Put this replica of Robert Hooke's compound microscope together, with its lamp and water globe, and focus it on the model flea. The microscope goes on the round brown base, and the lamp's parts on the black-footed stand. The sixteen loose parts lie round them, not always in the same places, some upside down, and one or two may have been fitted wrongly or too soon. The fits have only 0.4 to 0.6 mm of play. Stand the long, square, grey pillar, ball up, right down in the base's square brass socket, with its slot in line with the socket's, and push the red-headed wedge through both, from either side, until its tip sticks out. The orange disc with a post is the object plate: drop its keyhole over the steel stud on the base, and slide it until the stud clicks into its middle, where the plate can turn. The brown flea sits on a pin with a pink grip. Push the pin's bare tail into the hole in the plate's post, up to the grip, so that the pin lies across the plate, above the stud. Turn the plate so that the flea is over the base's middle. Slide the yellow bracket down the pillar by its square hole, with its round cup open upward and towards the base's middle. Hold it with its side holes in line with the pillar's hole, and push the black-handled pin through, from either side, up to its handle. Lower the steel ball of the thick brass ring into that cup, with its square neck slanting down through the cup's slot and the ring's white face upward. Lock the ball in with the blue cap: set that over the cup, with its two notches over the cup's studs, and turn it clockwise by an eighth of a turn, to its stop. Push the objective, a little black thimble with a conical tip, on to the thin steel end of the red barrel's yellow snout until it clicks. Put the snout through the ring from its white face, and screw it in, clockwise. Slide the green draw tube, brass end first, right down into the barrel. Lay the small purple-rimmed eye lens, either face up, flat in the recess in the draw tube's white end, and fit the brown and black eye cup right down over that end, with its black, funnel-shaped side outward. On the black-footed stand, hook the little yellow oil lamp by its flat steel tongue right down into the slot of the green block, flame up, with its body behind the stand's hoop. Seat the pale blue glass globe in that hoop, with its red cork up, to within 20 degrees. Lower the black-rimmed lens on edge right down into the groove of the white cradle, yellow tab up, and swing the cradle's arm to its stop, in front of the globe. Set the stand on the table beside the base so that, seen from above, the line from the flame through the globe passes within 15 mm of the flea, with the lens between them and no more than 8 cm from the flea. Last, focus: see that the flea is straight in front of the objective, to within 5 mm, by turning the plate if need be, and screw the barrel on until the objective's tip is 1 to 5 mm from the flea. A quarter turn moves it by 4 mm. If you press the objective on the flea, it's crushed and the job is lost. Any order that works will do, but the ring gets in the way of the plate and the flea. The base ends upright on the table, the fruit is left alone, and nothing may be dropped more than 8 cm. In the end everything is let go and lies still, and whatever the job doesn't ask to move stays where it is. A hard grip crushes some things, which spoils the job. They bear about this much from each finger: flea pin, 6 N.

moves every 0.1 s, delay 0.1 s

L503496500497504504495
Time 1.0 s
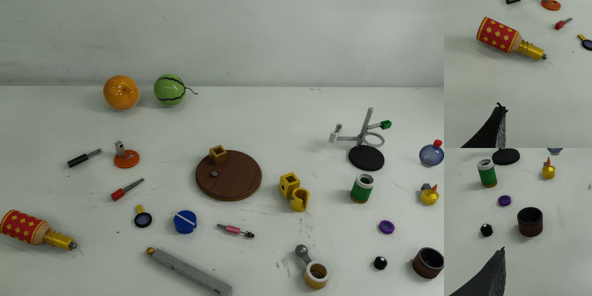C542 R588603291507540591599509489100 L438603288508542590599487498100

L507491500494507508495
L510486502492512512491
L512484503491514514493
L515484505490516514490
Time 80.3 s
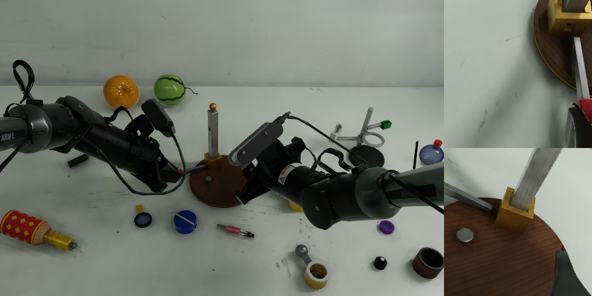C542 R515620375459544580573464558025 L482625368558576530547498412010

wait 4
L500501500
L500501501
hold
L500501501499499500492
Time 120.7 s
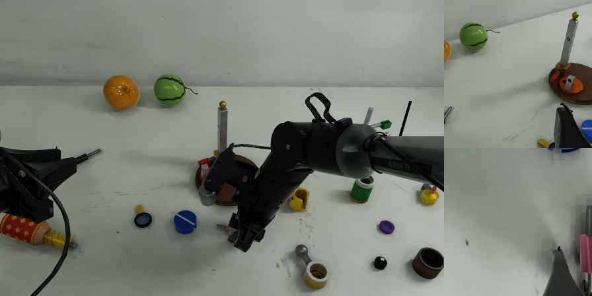C542 R510631341468594510533501594030 L453583334552532579584499445024

hold
hold
hold
R500500500500501500480
R500500500500501500480
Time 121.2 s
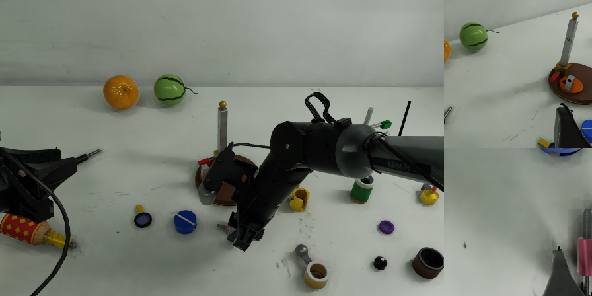C542 R510631342468594510533501594025 L453583334552532579584499445024

R500500500500501500489
hold
hold
hold
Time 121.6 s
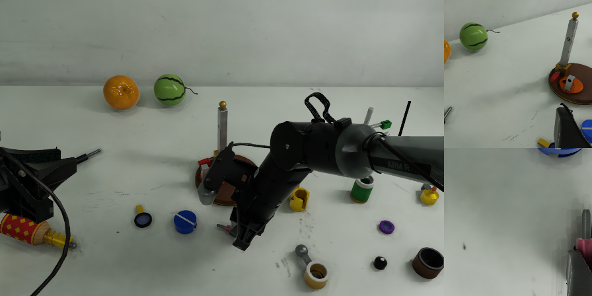C542 R509631342468594511534501594010 L453583334552532579584499445024

hold
hold
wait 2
R501500500500500500513
R501500500500500500513
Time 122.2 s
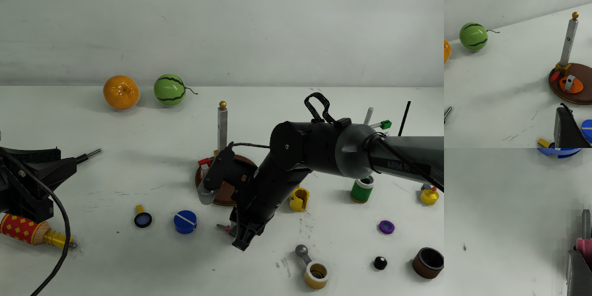C542 R509631342468594511534501594013 L453583334552532579584499445024

R500500500500499500507
hold
hold
hold
R501500500500500500487
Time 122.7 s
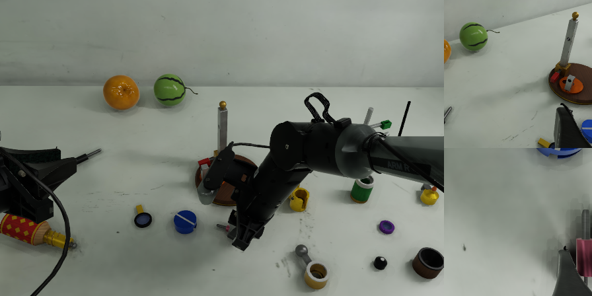C542 R509631342468594511534501594022 L453583334552532579584499445024

R501500500500500500487
R500500500500500500493
hold
hold
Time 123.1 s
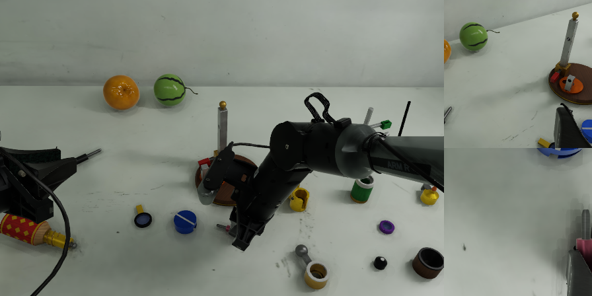C542 R509631342468594511534501594010 L453583334552532579584499445024

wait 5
R501500500500500500513
R500500500500500500513
R500500500500500500507
hold
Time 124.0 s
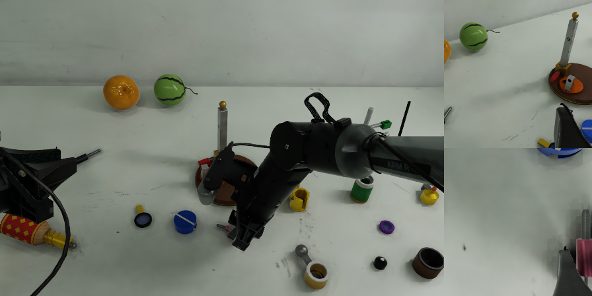C542 R509631342468594511534501594022 L453583334552532579584499445024

hold
hold
R500500500500500500487
R500500500500500500487
R500500500500500500493
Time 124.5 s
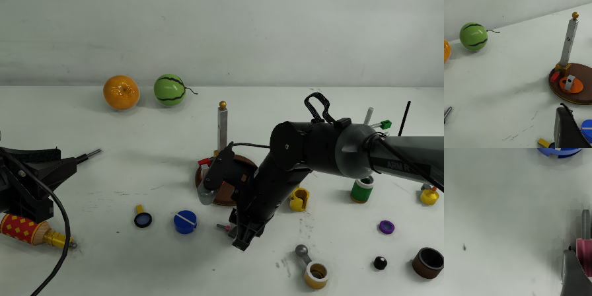C542 R509631342468594511534501594013 L453583334552532579584499445024

hold
hold
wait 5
R500500500500500500513
R500500500500500500513
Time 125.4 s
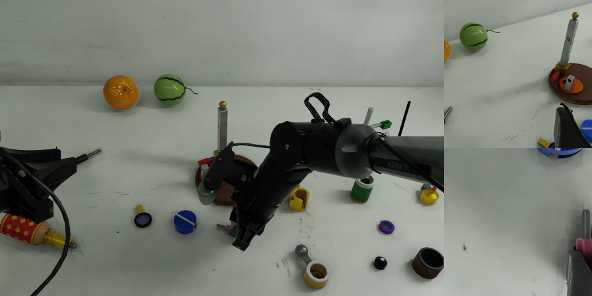C542 R509631342468594511534501594013 L453583334552532579584499445024

R500500500500500500508
hold
hold
hold
R500500500500500500487
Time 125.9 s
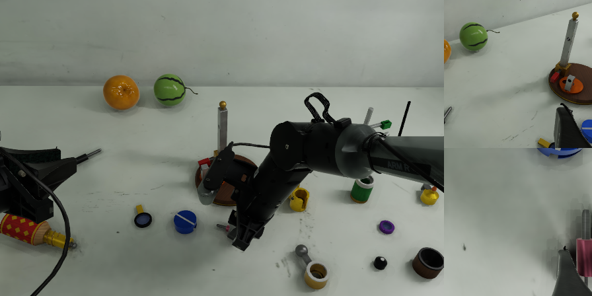C542 R509631342468594511534501594023 L453583334552532579584499445024

R500500500500500500487
R500500500500500500492
hold
hold
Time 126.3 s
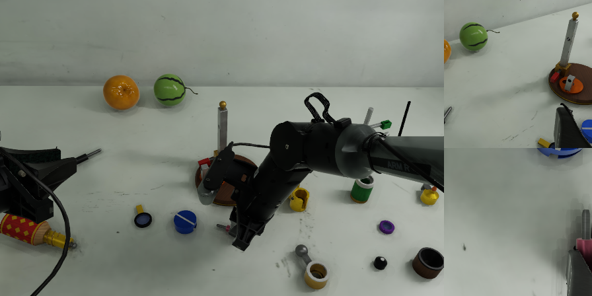C542 R509631342468594511534501594010 L453583334552532579584499445024

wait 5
R502492501 L509509508498502501500
R504483501501501500500 L517518516496505501500
R512475503503500499500 L523526523494506502500
R520469504506500498500 L523530527493506503500
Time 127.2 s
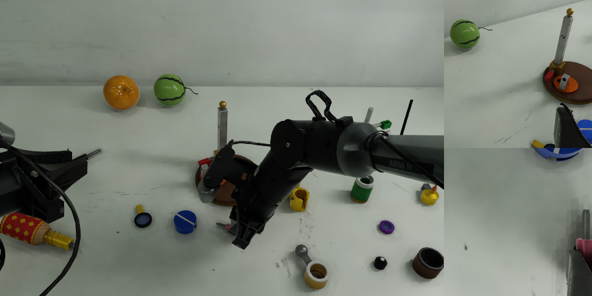C542 R509629342467594512534500594010 L457586336555533576581497442024

R524472505507500497500 L520527525494504503500
R532476505508500496500 L520527524494504503500
R537477505510499495500 L520527524494505503500
R539477506512499495500 L521527524494505503500
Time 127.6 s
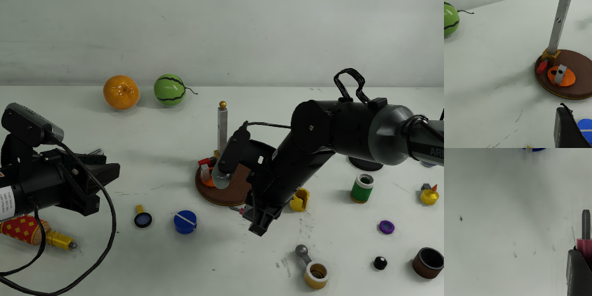C542 R518619343470593519533492594010 L465596345560540569577494437024

R534481511515498495500 L522529525494505503500
R528485514516497495500 L524530525493506504500
R523490515515496495500 L522529523494505503500
R514495518515495495500 L523529523493506503500
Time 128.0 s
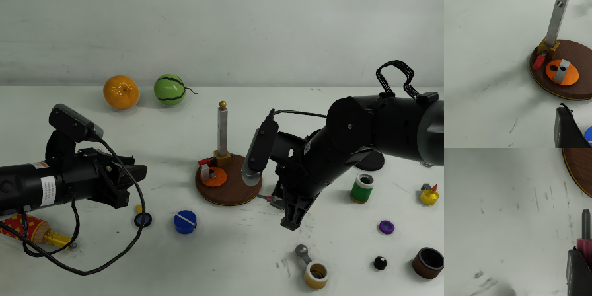C542 R526614345473591530531479593010 L472604351563545563574492433024

R506499521516494495500 L524530523493506503500
R501501521516494496500 L522528522493506503500
R497502522518491496500 L523530521493506504500
R494505523519489495500 L523531522493506504500
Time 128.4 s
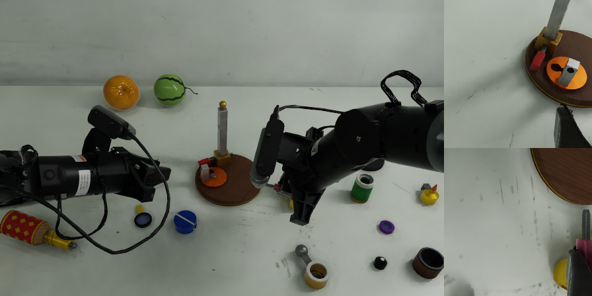C542 R528614351474586543524462589010 L479612359566550556569488429024

R489506522520487495500 L516523515495504503500
R485505520521486496500 L508514508497502502500
R482502516521485497500 L502507503
R480501514521484497500 L500504503
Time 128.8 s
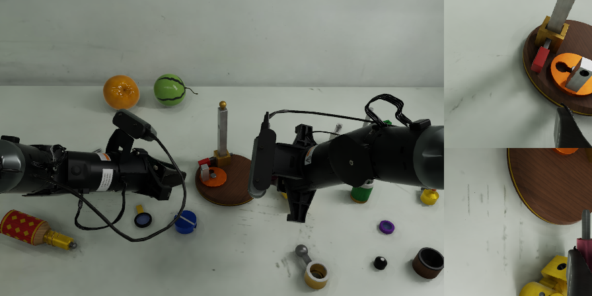C542 R526615358471577557511444582010 L484618362567554550566485427024

R477499510520483498500 L500503503
R474499506519483500500 L500503503
R472498501517482501500 L500503502
R470498497517481502500 L500503500
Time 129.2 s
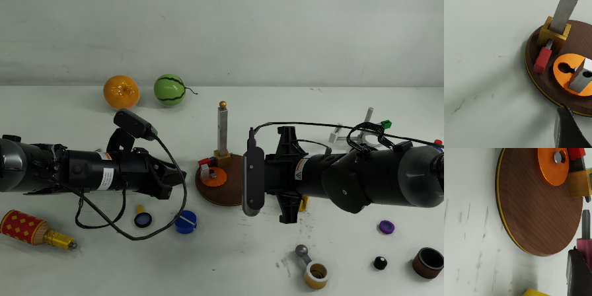C542 R519615361461564567496427568010 L484619363567555550566486427024

R472499503515482503500
R474501511514484503500
R481504518510487502500
R489504523507491502500
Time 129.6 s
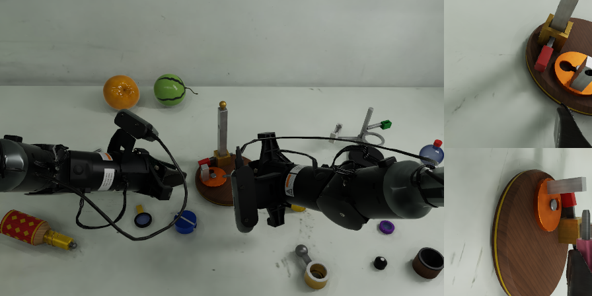C542 R511616362447553567486417554010 L484619363567555550566486427024

R495503523504494502500
R496503520503496502500
R496503516502497502500
R497502513502497502500
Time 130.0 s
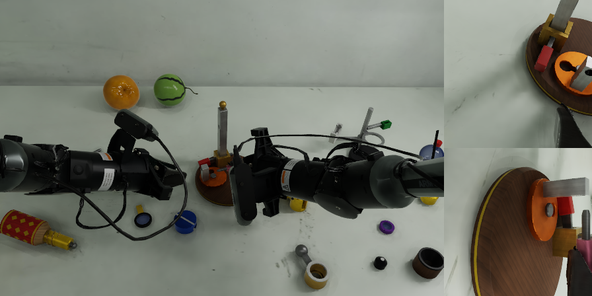C542 R509619368442549565483415550010 L484619363567555550566486427024

R496501510501498502500
R494501508501498501500
R492501507501498501500
R492502507
